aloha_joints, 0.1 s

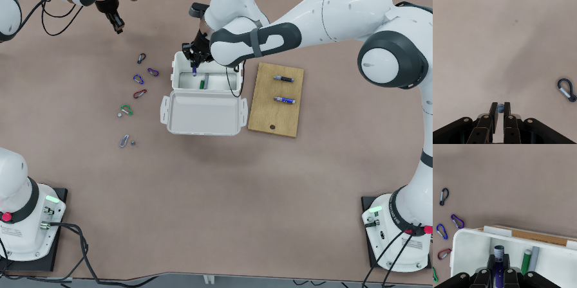R joints 29 44 23 -92 -5 149 42, 474 75 99, 4 34 -94, 12 -93 -33, 13. L joints -9 36 -7 -103 3 139 36, 639 359 61, 1 -4 -100, -79 -61 2, 12. Camera -271 -11 1123, 41 1 -91, 3 -100 1
[-0.152, 0.626, -0.125, -1.794, 0.056, 2.434, 0.629, 0.14, 0.513, 0.763, 0.409, -1.602, -0.088, 2.604, 0.734, 0.15]

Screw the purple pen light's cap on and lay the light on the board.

[-0.127, 0.525, -0.183, -1.899, -0.084, 2.456, 0.547, 0.00, 0.404, 0.705, 0.504, -1.689, -0.082, 2.636, 0.535, 0.00]
